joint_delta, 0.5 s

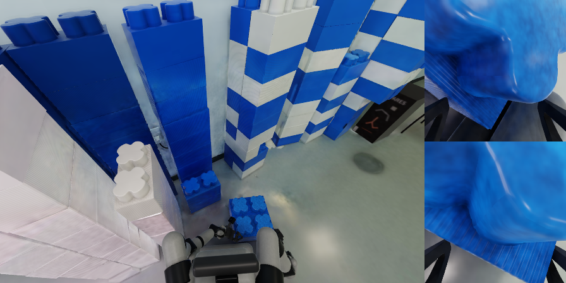R joints 17 32 3 -41 -10 -36 -17, 241 -391 121, 67 16 -73, 47 -85 25, 90. L joints 0 3 -49 -52 26 24 -25, 245 -140 161, -6 -74 -67, -54 -54 65, 90. Camera -51 25 1546, 67 -3 -75, -7 -100 -3

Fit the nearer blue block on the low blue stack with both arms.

R506552368446593512522499 L505503491461516502494499
